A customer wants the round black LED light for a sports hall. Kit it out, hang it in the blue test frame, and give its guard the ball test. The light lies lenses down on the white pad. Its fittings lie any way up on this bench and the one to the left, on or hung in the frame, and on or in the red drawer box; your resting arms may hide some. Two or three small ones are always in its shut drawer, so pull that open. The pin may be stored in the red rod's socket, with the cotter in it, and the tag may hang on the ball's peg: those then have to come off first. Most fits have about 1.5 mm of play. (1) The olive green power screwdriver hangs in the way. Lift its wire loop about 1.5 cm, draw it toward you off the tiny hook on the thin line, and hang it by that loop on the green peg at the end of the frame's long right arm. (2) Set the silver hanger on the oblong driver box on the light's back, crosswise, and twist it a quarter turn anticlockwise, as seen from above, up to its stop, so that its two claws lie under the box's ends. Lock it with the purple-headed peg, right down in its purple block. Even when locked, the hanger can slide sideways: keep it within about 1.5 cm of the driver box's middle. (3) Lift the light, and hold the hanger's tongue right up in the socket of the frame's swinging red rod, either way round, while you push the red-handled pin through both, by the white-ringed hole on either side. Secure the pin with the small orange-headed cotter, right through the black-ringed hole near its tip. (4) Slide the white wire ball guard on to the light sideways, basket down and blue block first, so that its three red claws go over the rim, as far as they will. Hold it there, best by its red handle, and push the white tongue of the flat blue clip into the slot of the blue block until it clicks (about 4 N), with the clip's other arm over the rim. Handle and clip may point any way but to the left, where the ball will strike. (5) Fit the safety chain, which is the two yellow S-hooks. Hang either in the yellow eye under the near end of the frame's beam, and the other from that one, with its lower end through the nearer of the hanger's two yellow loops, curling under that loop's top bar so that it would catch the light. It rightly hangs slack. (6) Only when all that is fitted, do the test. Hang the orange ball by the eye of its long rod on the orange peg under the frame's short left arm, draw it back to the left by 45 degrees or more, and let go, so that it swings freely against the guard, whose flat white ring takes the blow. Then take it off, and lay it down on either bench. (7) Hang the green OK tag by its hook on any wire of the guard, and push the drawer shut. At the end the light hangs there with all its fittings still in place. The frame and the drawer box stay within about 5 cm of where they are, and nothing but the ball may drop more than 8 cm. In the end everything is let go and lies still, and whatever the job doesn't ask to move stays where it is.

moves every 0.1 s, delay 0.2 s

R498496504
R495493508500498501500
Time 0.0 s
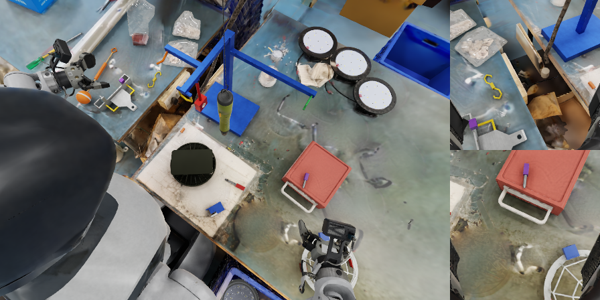C572 R571679251520559578597501475121e504683165 L392672382582527550552498415121e349693282

R489483518501496503491e517477487
R485475526501495504491e525468484
R479470533499492504484
R476464540499491505489
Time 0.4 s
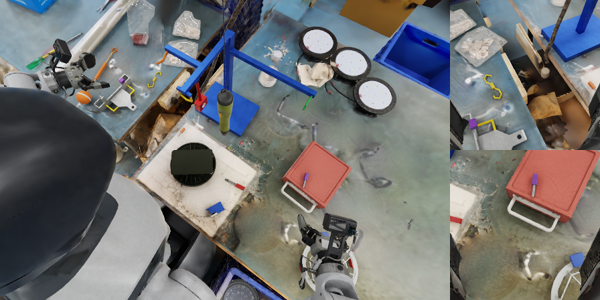C572 R568674256516558580597505477116e509678164 L392672382582527550552498415121e349693282

R475459543500491504484e542453502
R475458543501491504489e539446503
R473463540502491503484
R471464539503491502489
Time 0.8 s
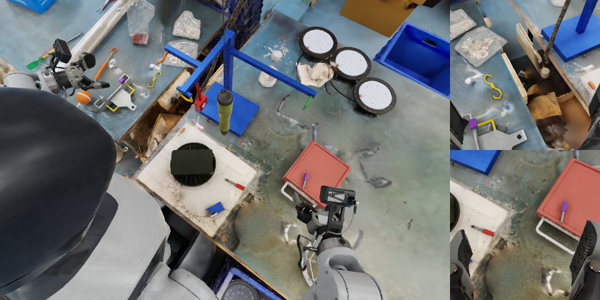C572 R558658273501557582598514489096e523662163 L392672382582527550552498415121e349693282

R467465538506492502486
R465467536508492501491
R458472533512492499495
R455475532514492498500
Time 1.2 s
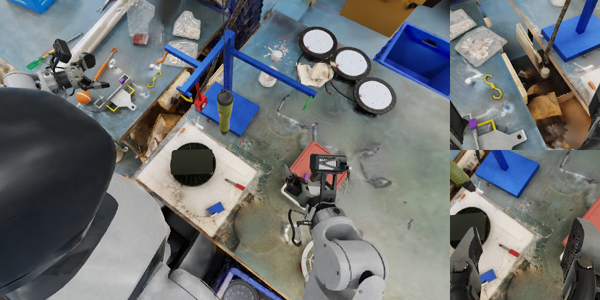C572 R545643289488550586598519503078e534645166 L392672382582527550552498415121e349693282

R448480528517492497500
R445482525520493496500
R446487521519493497500
R452491518517493497500
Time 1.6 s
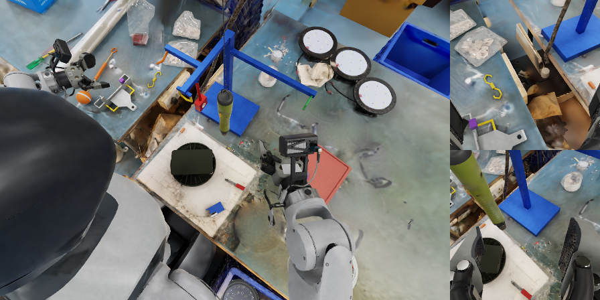C572 R526631302480527594598513517076e536638168 L392672382582527550552498415121e349693282

R462495515513495497500
R468499512510496498500
R478500508506497498500
R486503505502498499500
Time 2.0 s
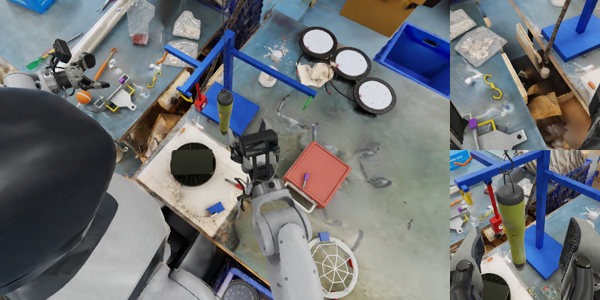C572 R509625310474503596596503526076e538632170 L392672382582527550552498415121e349693282

R495501503
R498503501
R500502500
hold
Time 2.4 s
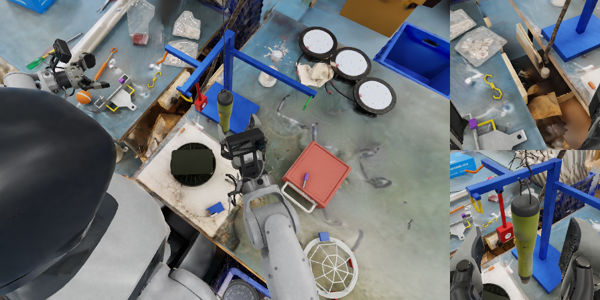C572 R504624312471500596596500529076e539626173 L392672382582527550552498415121e349693282

hold
hold
R499504505
R498507509
R495516518
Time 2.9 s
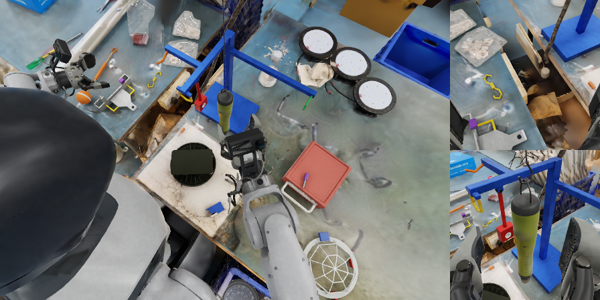C572 R504625312471499596596500529076e539625174 L392672382582527550552498415121e349693282

R493521526
R490525529
R490524529
R490517526
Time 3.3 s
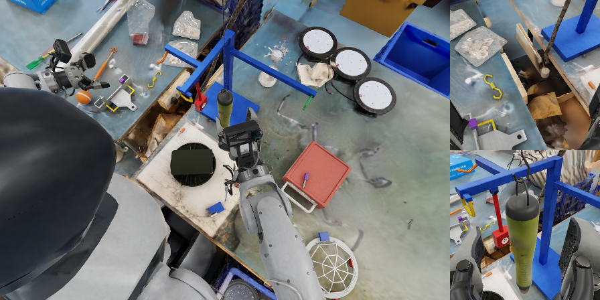C572 R502630320472498596596501528076e542614183 L392672382582527550552498415121e349693282

R491510524
R493503518
R495501512
R497499506500500500460
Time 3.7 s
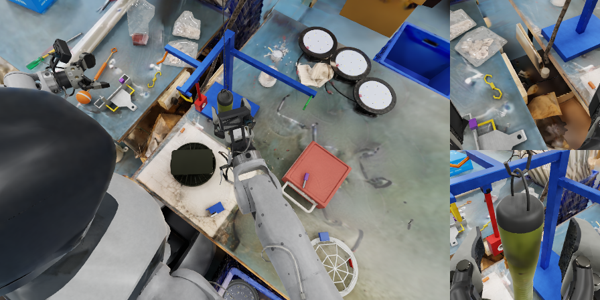C572 R499635330472500596596501528076e543607198 L392672382582527550552498415121e349693282

R499499502501500500460
R500499501501500500460
R501499501500500500460
R501499501500500500460
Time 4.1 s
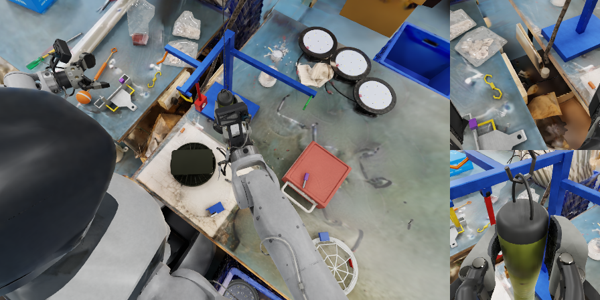C572 R498635332471499596596501529044e543606201 L392672382582527550552498415121e349693282

R501499501500500500460
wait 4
R501495500
R501490500
R500487500
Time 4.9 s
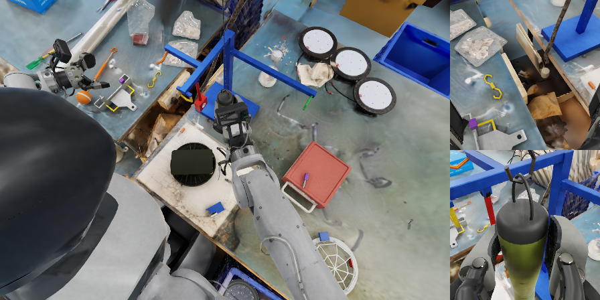C572 R498635332471500596596501529044e543605201 L392672382582527550552498415121e349693282

R500484500
R496486497
R493490493
R490493489
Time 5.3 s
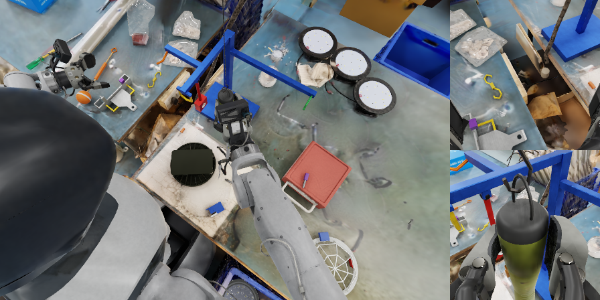C572 R498633332472501596596501528044e543605200 L392672382582527550552498415121e349693282

R489493488
R483494482
R481494478
R493498482
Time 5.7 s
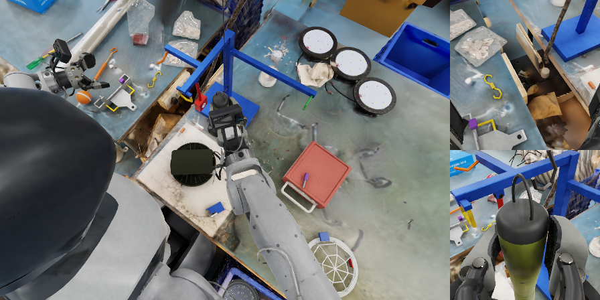C572 R494633327472501596596501528044e543606197 L392672382582527550552498415121e349693282

R508502488502498500490
R528508496
R540512501501499500490
R548514503501499500490
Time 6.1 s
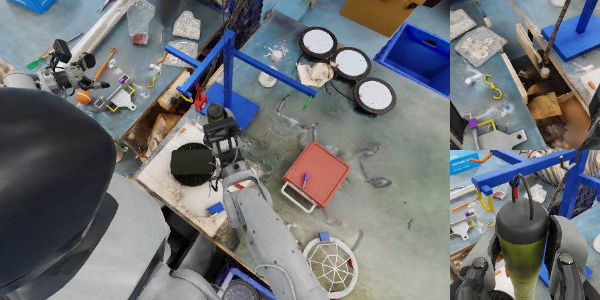C572 R493635321469501595595501531044e543610191 L392672382582527550552498415121e349693282

R547515503
R547515504501499500490
R545515503
R547515504501499500490
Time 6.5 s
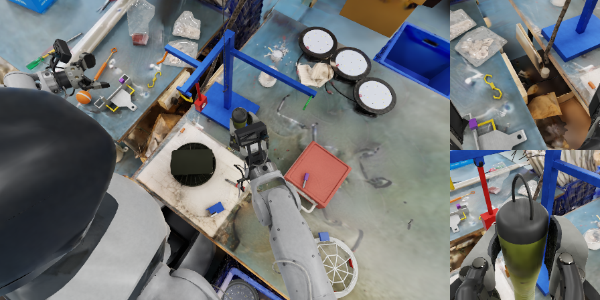C572 R510642322466501594594500534044e543615187 L392672382582527550552498415121e349693282

R544516504501498500490
R544517504500498500490
R544516504
R543514504501498500490
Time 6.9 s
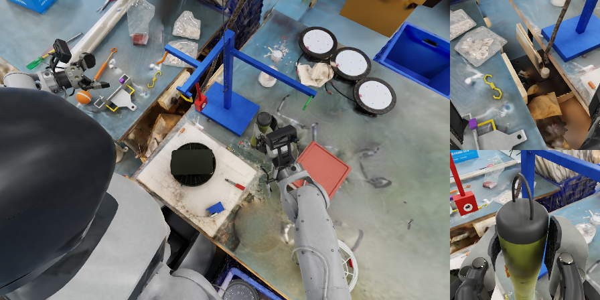C572 R527649322462501593593500538044e545617191 L392672382582527550552498415121e349693282

R541513504
R534511505501499499490
R527508504
R518503503501499500490
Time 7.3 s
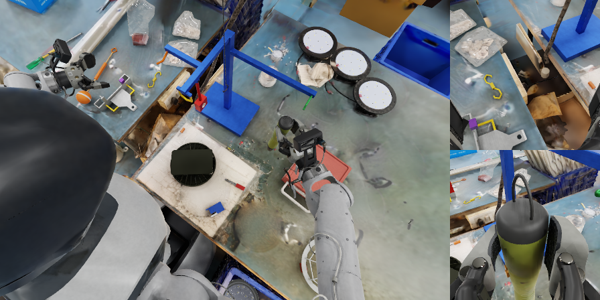C572 R544657323460502592592500540044e546618199 L392672382582527550552498415121e349693282

R511500502
R504496502
R501494502
R500493502
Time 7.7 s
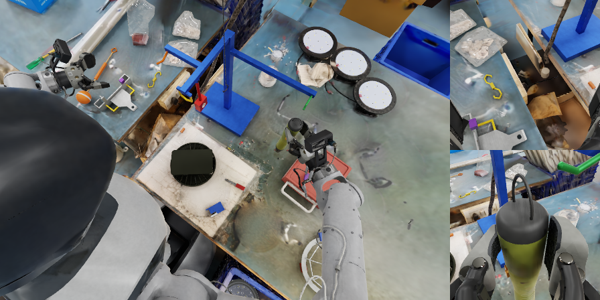C572 R551660323459503591591500541044e547619203 L392672382582527550552498415121e349693282

R499493502
R499493501
R499492501
R500494501
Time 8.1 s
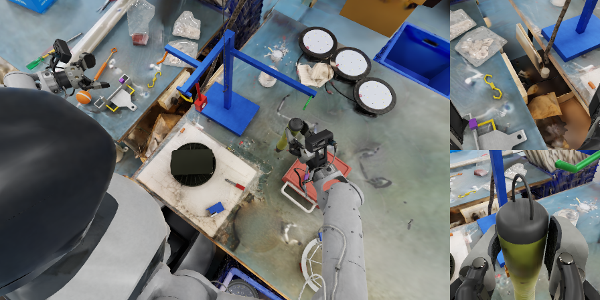C572 R551660324459502591591500541044e547619204 L392672382582527550552498415121e349693282

R500496501
R500497501
hold
hold
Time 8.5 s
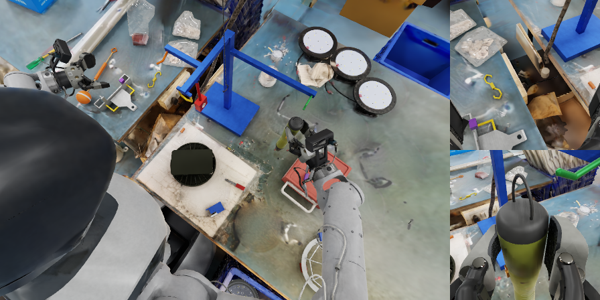C572 R551659324459501591591500541044e547619204 L392672382582527550552498415121e349693282

hold
hold
R502499504
R504497508
R507498512
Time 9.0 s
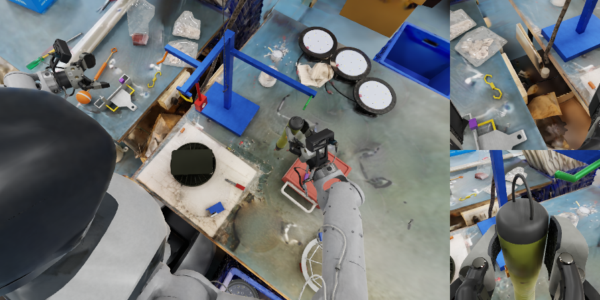C572 R551658324459501591591499541044e547619204 L392672382582527550552498415121e349693282

R508499515
R509501516
R509502515
R508505513
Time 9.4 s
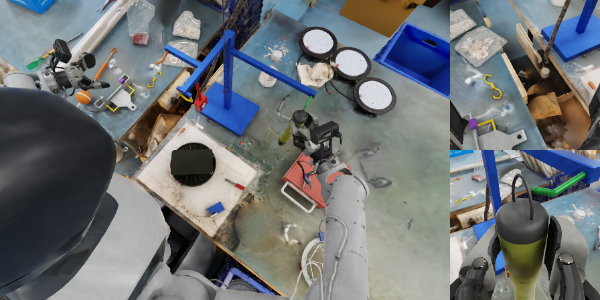C572 R554657329459501591591499541044e547619209 L392672382582527550552498415121e349693282

R508505512
R505507509
R503508506
R501506503
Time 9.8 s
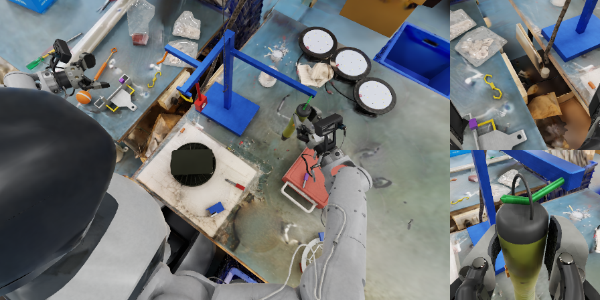C572 R557657334459501591591499541044e547620216 L392672382582527550552498415121e349693282

R500504501
hold
hold
hold
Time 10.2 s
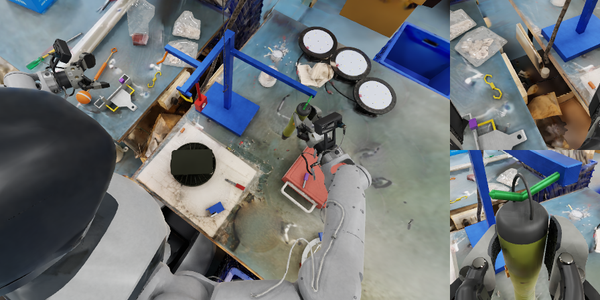C572 R558659336459501591591499541044e547621218 L392672382582527550552498415121e349693282

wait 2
R501502499
R501503499
R500505500
R500505500
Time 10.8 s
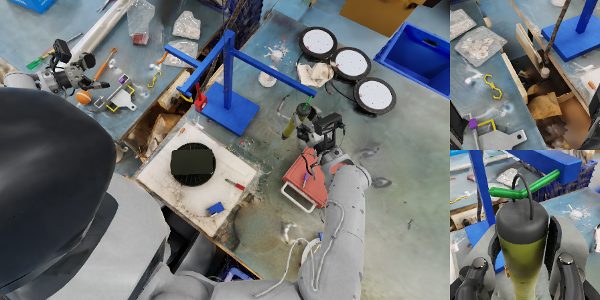C572 R558659335459501591591499541044e547622218 L392672382582527550552498415121e349693282

R500505500
R500505500
R500505500
R500506500
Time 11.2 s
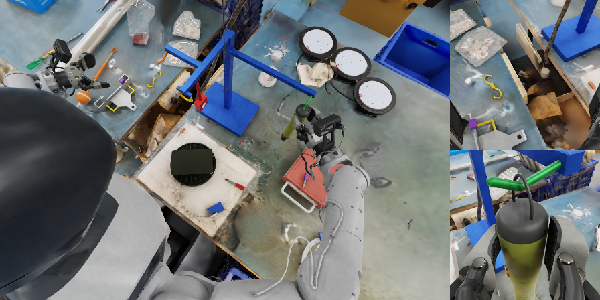C572 R558661335459501591591500541044e547623219 L392672382582527550552498415121e349693282

R501506499
R501505499
R501504499
R501504499
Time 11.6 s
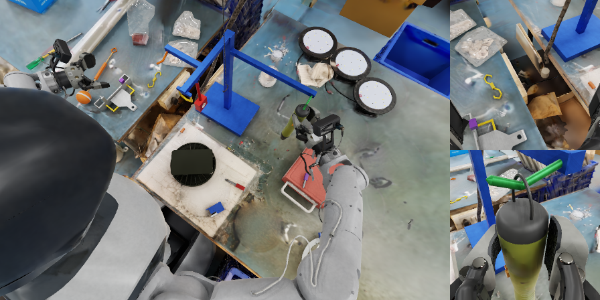C572 R558661336458500591591499542044e547623219 L392672382582527550552498415121e349693282

R501505499
R501505499
R501504499
R501504499
R501504499
R500500500
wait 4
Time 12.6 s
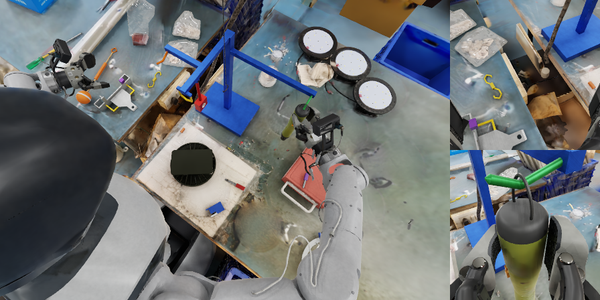C572 R558661336459501591591499541044e547623219 L392672382582527550552498415121e349693282

R500500500501500500532
R500500500501500500532
R500500500500500500527
R499501500500500500508
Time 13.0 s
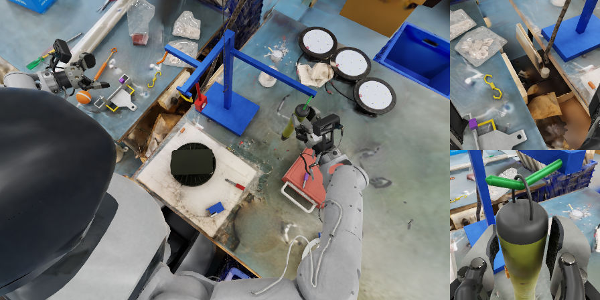C572 R558661336459500591591499541057e547623219 L392672382582527550552498415121e349693282

hold
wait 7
R503500495
R505500490
R511500478
